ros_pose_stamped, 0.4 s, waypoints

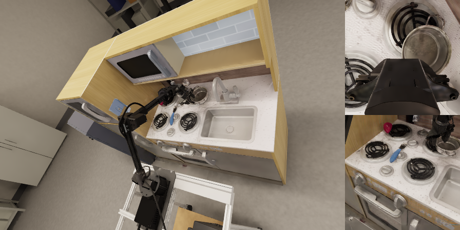R 450 -32 151, 30 6 -95, 74 -65 19, 32. Camera -13 -501 791, 40 60 -69, 28 -80 -53
pose: {position: {x: 0.4496, y: -0.0320, z: 0.1510}, orientation: {x: 0.894, y: 0.419, z: 0.153, w: 0.037}}
gripper: {position: 0.0323}

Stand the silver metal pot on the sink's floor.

pose: {position: {x: 0.4595, y: -0.0346, z: 0.1372}, orientation: {x: 0.897, y: 0.416, z: 0.149, w: 0.028}}
